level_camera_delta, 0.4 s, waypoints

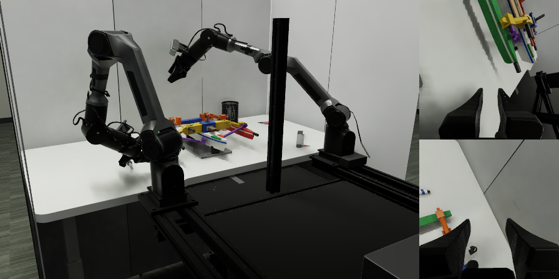R -150 182 1456, -70 65 28, -2 -42 91, 50. L -183 393 1103, 64 54 55, 68 -73 -7, 19. Camera 453, 0 29 96, 100 1 0

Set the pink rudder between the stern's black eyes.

R539478621506507527501 L500500500500500500501
